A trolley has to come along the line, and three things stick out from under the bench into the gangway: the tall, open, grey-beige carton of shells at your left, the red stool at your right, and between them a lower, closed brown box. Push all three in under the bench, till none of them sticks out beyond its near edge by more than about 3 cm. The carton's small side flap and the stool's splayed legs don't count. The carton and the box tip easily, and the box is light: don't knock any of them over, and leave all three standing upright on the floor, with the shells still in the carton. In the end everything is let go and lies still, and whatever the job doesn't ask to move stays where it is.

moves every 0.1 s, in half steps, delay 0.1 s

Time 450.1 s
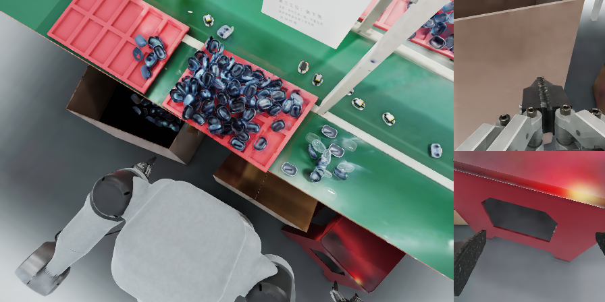C580 R632819155528583549586500449100e537706126 L416811301546552572585499447000e374694201

R505534497497502502500 L511534502
R507534500 L511534505
R507532503 L515532507
R506528501 L512526506498498501500e497518517
R504524499498502501500 L509522503e494512516
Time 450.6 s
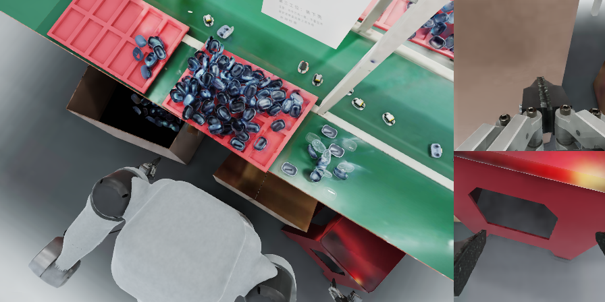C580 R633828155528584547586500449100e541711130 L418819302545552572585500447000e376702203

R504518499 L510518500
R504516499 L507516503
R503516501498500501500 L506514505
R503516501 L508514504
R503514501 L507514503
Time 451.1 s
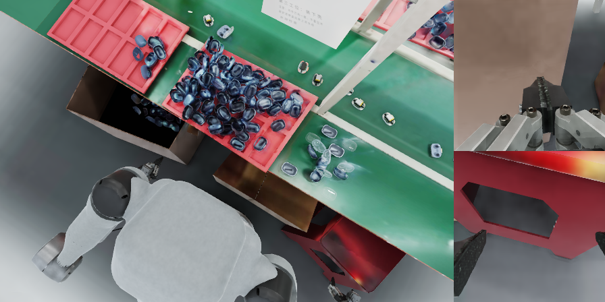C580 R634832155528584546585500448100e544713132 L420823302545553572585499448000e376705205

R502508499 L504508499
Le495500506
Le495498506
hold
hold
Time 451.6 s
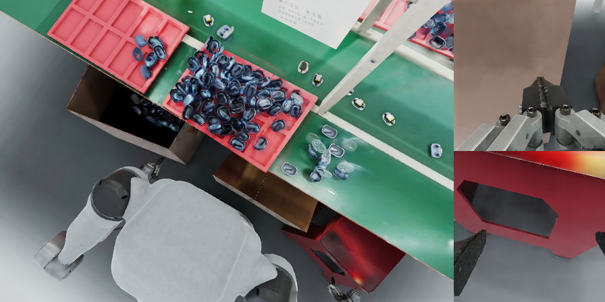C580 R635833155528584546585500448100e545714133 L421824303545553572585500448000e376706207

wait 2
R508500509 L505500511
R516500516 L512500521
R526500523 L516498527
R527500525 L517496525
R529500528 L512492521
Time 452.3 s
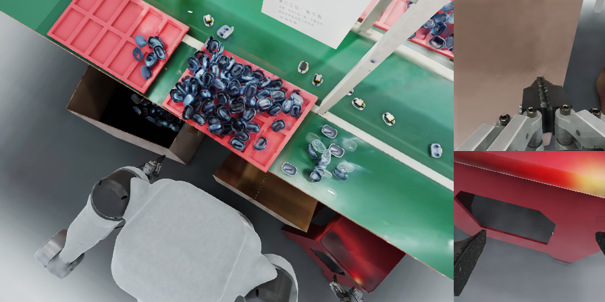C580 R638833158528584546585500448100e547715134 L423825306544553572585499448000e376707208

R528500530 L511488519
R534500535 L509484520
R539498543 L506482520e485492510
R545496551 L505482518e485490510
R544496550 L509482516
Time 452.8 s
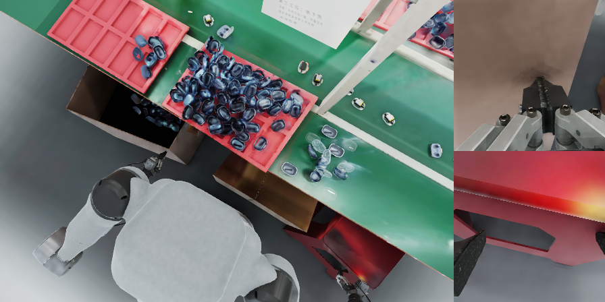C580 R646833166527585545585500448101e553717138 L424822310544554572585499448000e375706209

R543498548 L515478519
R543498548 L520474522
R543496548 L526472528
R543496548 L532468532505502497500
R543498548 L535466537508502497500
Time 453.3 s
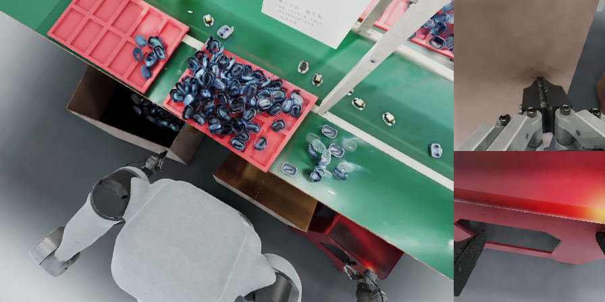C580 R655833176527585545585500448101e560719145 L426821310543556571586499448000e373705209

R541498549 L535464537508500497500
R541498549 L536466538507500495500
R543496548 L539464539507500495500e491506516
R543496548 L540464540508500497500e491506518
R541496549 L540464540507502495500
